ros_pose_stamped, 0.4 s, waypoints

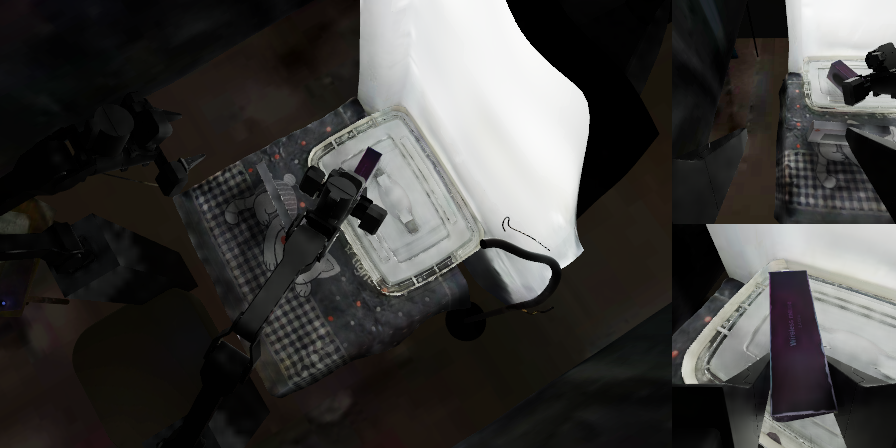R 602 45 81, 66 33 -68, 44 -90 -1, 32. L 358 245 277, 77 -1 -64, -1 -100 0, 86. Camera 413 -182 1284, 9 14 -99, 85 -52 0
right_pose: {position: {x: 0.6023, y: 0.0450, z: 0.0807}, orientation: {x: -0.893, y: -0.203, z: -0.390, w: 0.095}}
right_gripper: {position: 0.0316}
left_pose: {position: {x: 0.3577, y: 0.2452, z: 0.2773}, orientation: {x: 0.905, y: -0.004, z: 0.426, w: 0.001}}
left_gripper: {position: 0.0855}

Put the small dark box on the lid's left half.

right_pose: {position: {x: 0.6029, y: 0.0448, z: 0.0639}, orientation: {x: -0.895, y: -0.204, z: -0.386, w: 0.092}}
right_gripper: {position: 0.0000}
